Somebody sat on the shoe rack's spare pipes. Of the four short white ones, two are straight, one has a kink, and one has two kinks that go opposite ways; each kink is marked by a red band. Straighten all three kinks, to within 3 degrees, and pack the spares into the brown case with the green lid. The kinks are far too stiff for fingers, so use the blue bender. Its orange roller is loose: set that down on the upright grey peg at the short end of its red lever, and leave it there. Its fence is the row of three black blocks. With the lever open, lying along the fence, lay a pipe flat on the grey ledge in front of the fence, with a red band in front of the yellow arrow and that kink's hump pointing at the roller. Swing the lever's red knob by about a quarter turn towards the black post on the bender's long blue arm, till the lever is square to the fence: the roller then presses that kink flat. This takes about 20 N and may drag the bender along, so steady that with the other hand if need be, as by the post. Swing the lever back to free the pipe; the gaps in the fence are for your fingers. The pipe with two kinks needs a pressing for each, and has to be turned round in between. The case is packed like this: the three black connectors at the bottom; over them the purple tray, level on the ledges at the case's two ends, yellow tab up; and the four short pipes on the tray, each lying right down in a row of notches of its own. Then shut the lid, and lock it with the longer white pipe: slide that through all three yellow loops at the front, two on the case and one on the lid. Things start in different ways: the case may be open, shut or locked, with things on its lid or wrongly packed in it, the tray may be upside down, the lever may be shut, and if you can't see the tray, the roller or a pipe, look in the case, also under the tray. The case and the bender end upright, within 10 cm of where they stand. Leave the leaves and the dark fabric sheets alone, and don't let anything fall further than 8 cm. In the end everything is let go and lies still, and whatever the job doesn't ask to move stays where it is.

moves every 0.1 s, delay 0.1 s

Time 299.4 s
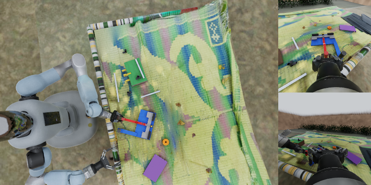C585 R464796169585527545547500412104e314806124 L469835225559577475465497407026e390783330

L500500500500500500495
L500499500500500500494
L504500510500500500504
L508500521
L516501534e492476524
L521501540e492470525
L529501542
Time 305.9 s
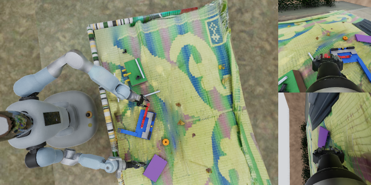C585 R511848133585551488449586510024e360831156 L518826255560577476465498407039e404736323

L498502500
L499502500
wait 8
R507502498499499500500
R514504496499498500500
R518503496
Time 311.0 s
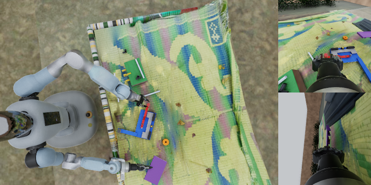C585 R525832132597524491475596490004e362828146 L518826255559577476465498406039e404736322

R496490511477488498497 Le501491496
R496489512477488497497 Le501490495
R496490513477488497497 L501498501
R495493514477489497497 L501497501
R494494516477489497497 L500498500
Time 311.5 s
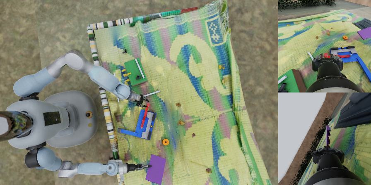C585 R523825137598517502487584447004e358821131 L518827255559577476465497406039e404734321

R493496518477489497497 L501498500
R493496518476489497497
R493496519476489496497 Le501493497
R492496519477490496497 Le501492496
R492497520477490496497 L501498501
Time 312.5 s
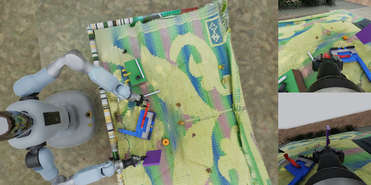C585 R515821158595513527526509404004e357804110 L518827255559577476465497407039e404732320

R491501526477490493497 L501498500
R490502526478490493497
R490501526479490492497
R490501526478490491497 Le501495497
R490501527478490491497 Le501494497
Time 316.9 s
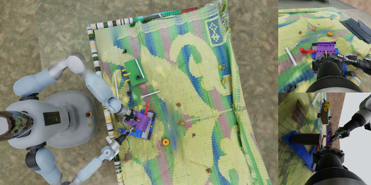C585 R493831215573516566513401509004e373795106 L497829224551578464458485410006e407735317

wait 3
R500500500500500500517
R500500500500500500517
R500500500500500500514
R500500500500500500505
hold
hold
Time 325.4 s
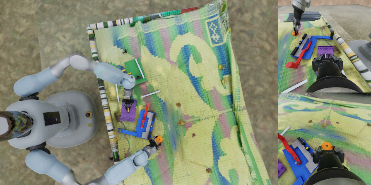C585 R535842187549583528550500413054e423750124 L475839242494574434400500510017e405745322

R445487539501483502490
R447487537501484502490
R447487537501484502490e491481490
R456490531501487502490e495481495
R465493524501490501490
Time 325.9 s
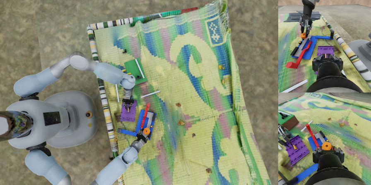C585 R510837204537584540571502430054e418744118 L475839242494574434400500510017e405745322

R480503513500494501490
R489510508500497501490
R496508504e503493505
R498504502e502492503
R501498501
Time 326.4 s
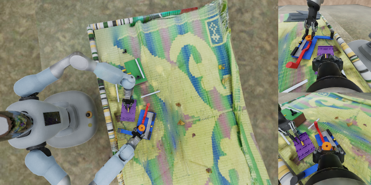C585 R504839208534584542574503433054e417741117 L475839242494574434400500510017e405745322

R501498502
R500499502
R500499502
R500499502
R500499502
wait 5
R501502499
R501505498
R501506497500500499490
R500508497e503492504
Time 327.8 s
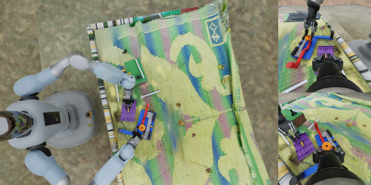C585 R505840208535584543575503434054e418740118 L475839242494574434400500510017e405745322

R499509497e504489506
R500508497
R499508498
R500508499
R500508499
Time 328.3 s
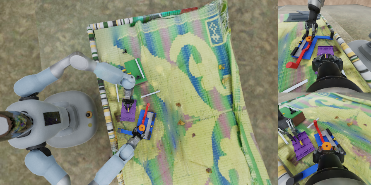C585 R505843208535583543575503434054e419738120 L475839242494574434400500510017e405745322

R500508499e504493506
R500508499e505492507
R500506499
R500506499
R500508499
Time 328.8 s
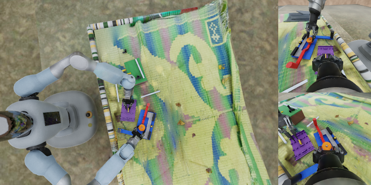C585 R504846207535584542575503434054e420736122 L475839242494574434400500510017e405745322

R500508499
R499505499e503497504
R497505499e502496504
R500500500500500500490
hold
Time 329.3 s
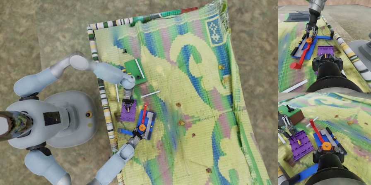C585 R505846207536583543574502433054e421736122 L475839242494574434400500510017e405744323

hold
hold
R500501500500500500514 L503495510502499500500
R500501500500500500513 L505490520504497500500
R499501500500500500510 L511481537506494500500
L512477547507493500500
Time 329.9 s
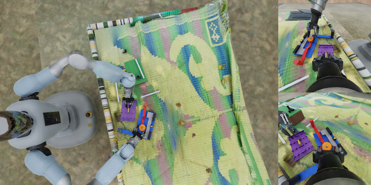C585 R505846208536583543574502433065e421735122 L477836249496578437400499505017e403741325

R499490498e499490500 L515475554508492499500
R500479498e496485498 L515476555509492499500e485487518
R501474499 L515479556509492499500e486491516
R499478499 L517479555507491498500
R499488498 L517482558508491498505
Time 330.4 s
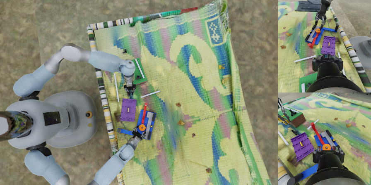C585 R506838207536583543574502433065e420731122 L484825276505586449400501491017e397734332

R499495500 L516485560508490498505
R498500499e501492504 L517487560508490498505
Re502490506 L516489561508490498500
R499502498 L517492562508489498500e495503507
R499502499 L516495563508489497500e495507507
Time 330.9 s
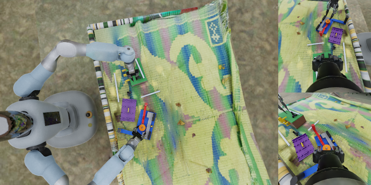C585 R506836208536583543574502433065e419727123 L492819307515592465403506475023e393730335

R499502499 L516499557506490497500
R499501499 L515502555506490497500
R499501499e502493505 L511503543505492498500
R499502498e502491506 L508502530504495499500
R499502498 L504502515502498499500
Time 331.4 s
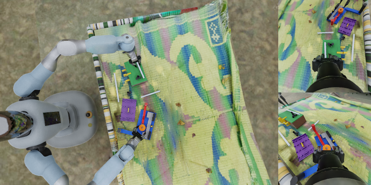C585 R506836208536583543574502433065e420726124 L499819330524594476409514462023e393732337

R499502498 L501502504
L500502500
hold
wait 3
L501509496
L502516493
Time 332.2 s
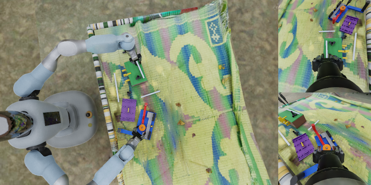C585 R505836208536583543574502433065e420725124 L500820331525594477409515462023e393734336

L500522489
L501524488
L500521491
L500518494
L500511497
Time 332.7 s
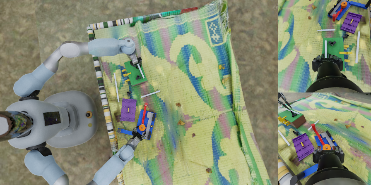C585 R505836208536583543574502433065e420725124 L500830328524594477409514462023e394737336

L500507498
L501502499500500500482
L501501499500500500482
L501500499500500500488
hold
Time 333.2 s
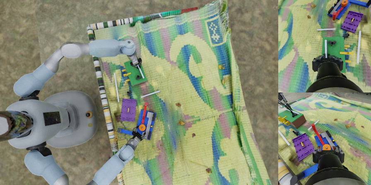C585 R505836208536583543574502433065e420725124 L500832327524594477409514462010e395738335

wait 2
L500489499
L500477499
L502472490500502500490
L502476482500503501490
L502480461500507502490
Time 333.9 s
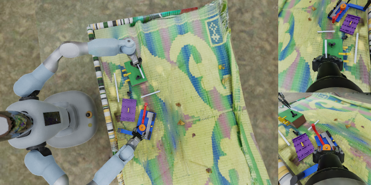C585 R505837208536583543574502433065e420725124 L500824324523594476408513464010e395734334

L503479447500509502490e510493486
L499484438499511503490e509495487
L494489434498511503490
L485499436499511503490
L480504436499511502490
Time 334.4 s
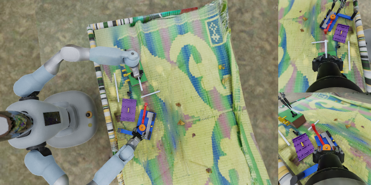C585 R505837208536583543574502433065e420725124 L497819292513595472402508481010e399731328

L475511438499511503490
L472514438499511503490
L470518442498510502490
L467521445498509502490e502513501
L463527449498509503490e502518502
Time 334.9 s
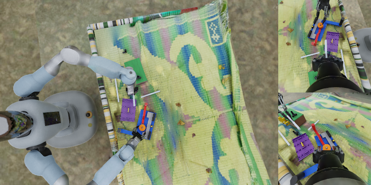C585 R505837208536583543574502433065e420725124 L482828264504595469400504498010e401732326

L462530450497509503490
L462531456498507502490
L463531458499507502490
L470523467499506502490
L478517477499504501490
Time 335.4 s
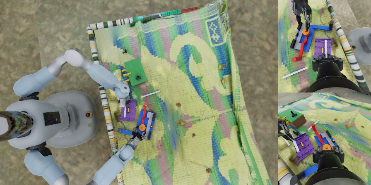C585 R505837207536583543574502433065e420725124 L467841246498594467400500508010e402738326

L490507490
L495502496
hold
hold
L500508500
L500518500
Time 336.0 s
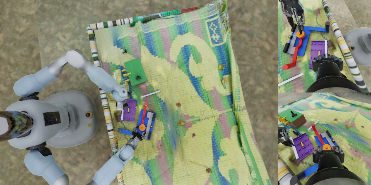C585 R505837207536583543574502433065e420725124 L465843243498594466400501509010e403741325

L498522500
L498520500
Re501494505 L500512500
Re502493505 L500508501
L501504501500501500514
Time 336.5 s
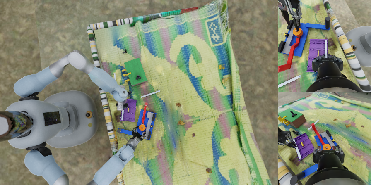C585 R505837207536583543574502433065e420724125 L464851243497594466400501509010e403744324

R501498501 L500503501500501500507
R501498501
R501498501
hold
hold
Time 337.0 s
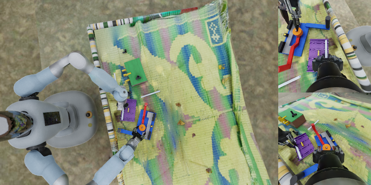C585 R505837207536583543574502433065e420723126 L464851243497594466401501510017e404745324

R493500510500503500495
R486502519501506501495
R474504538502508501484 L500489500
R469505547502512501486 L500477500
R471506559503512502478 L505469507500498500500
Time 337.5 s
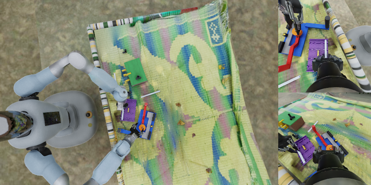C585 R499838218542582538563504422051e423725130 L464848244497594467401500510017e403743325

R479506563504512502485e523522529 L508468514500496500500
R491506564504512501482e525528535 L515473531501493500500
R496507564505513501489 L520477541501491500500
R507505562504512500489 L524479551502489500505
R514505559503512500494 L524479554502488500505
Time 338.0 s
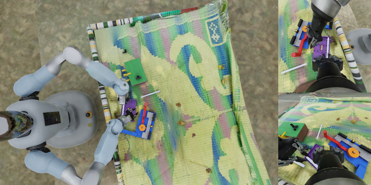C585 R495841249548581533543511410028e434735148 L471836259499595468400499499018e399736330

R522503554503511499500e514530548 L526477554502488499507
R524502551504510499500e510533544 L526478555502488499500
R520503536503508500500 L525478554502488500505
R514501526502505500500 L525478555502487500500
R509500510501503500500 L526477555502487500505e497498503
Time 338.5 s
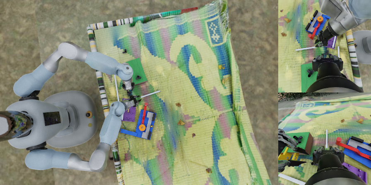C585 R504842271554579529530515406025e439745168 L484825288506596473403499477027e395733333

R504500502 L526477556502488500500e500499500
L525479552501488499505
Re500507497 L523481550502489499500
Re500508497 L517485538502492500500
L514488527501494499500
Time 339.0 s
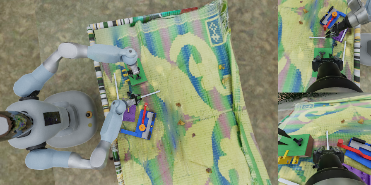C585 R505843272554579529529515405025e439747170 L493817310509597476408500461032e396732333

L507494513500497499500
L502498505
hold
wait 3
R507506502
R514511504
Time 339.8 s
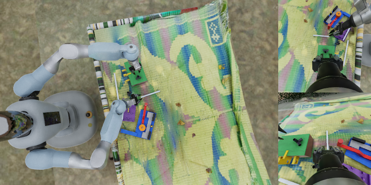C585 R506843271554579529529515405025e439749171 L495815313511597477409501459032e397732331

R517517505
R518520504
R512521502e499521508
R506519501e498521504
R500513501
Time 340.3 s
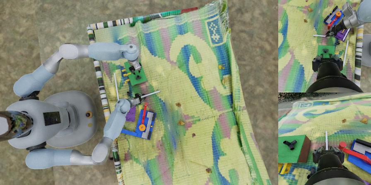C585 R513852273554579529529515405025e439755175 L495815313511597477409500459032e397732331

R499507502
R499502503500500500481
R499501503500500500481
R499500502501500500487
hold
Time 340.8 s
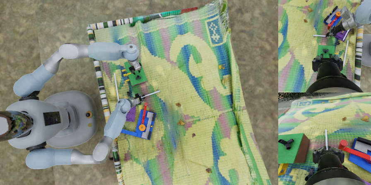C585 R512854273554579528528515405010e439757175 L495815313511597477409500459032e397732331

hold
R499500502
R499488502
R499477502
R496467494499493500491
R490466487497487501491e499483467
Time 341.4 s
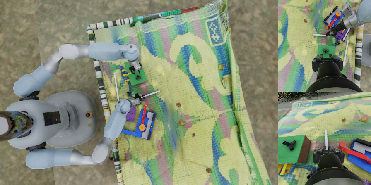C585 R511845271551580531534514407010e438752167 L495815313511597477409500459032e397732331

R485464473496481501491e496478453
R478463472496475501491
R478469466496473500491
R476480466497473500491
R475493464498473499491
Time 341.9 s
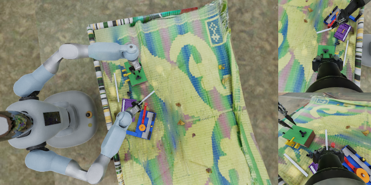C585 R502831257535583544568509428010e435741149 L495815313511597477409500459032e397732331

R476498463499473498491e484473467
R475508462500473498491e485476472
R478513462500473496491
R478525461501475496491
R479531464503476496491
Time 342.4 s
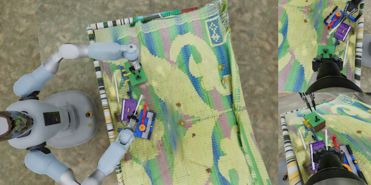C585 R490835240515580558595504470010e428734134 L495815313511597477409500459032e397732331

R485529471502483498491
R490523478501489499491
R495510491501494499491
R499505494
hold
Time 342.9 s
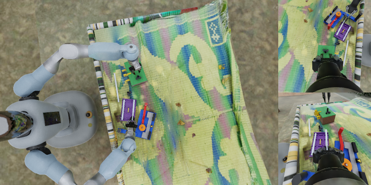C585 R485844232506578562599501489010e426737130 L495815313511597477409500459032e397733331

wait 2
R500509499501501500491 L502508497
R501518497 L503516494
R500522497 L503524491
R501519498 L503526492500501501500
R500512500 L502522495
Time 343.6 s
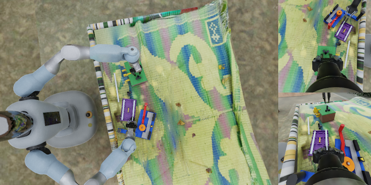C585 R486851231507577563599502488010e427740130 L497824310510597477408500460032e399736330

R500509499 L502518499
R500504500500501500514 L501511501
R500502501500501500507 L500508500
R499501501500500500505 L500503500500500500474
L500502500500500500474
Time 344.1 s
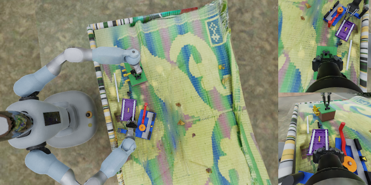C585 R486852231507577563599501487017e427741131 L497828310510597477408500460024e400739328

L500501500500500500482
L500501500500500500493
L500501500500500500493
L500501500500500500493
R499490500
R500478500
R501472500e492494489 L500489500
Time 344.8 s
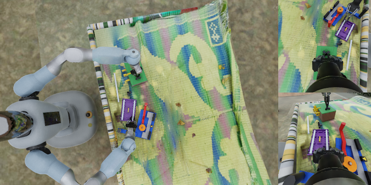C585 R485849231507578563599501487017e427740130 L497828310510597477408500460014e400738329

R501474501e492496489 L500478500e498483499
R500484502 L492472504501501499490e490476509
R500493502 L482476509501503499490
R500498500 L463479515501505500490
L450478518501507500490
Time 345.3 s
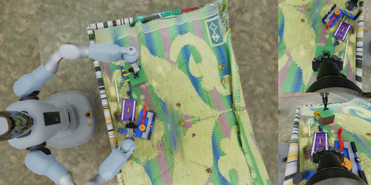C585 R486843231507577563599501487017e425738127 L487818314509597477407500464014e390730337

L444483524500509500490
L444491528500510500490
L448505537501510501490
L453513541500511500490
L463527544500510500490
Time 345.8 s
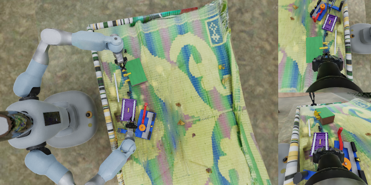C585 R486842231507577563599501487017e425738127 L464817329505597476402501480014e374727351

L471535547500509500490
L484543544500508501490
L492547545500506501490
L498541532501503501490
L498533522501501501490
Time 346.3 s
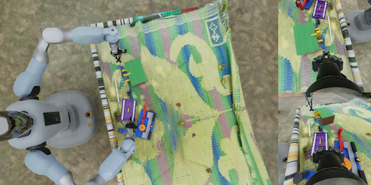C585 R486842231507577563599501487017e425738127 L456837349502597475400500494014e370735354

L500524510
L499522506
L499514503
L499508502
L501502502
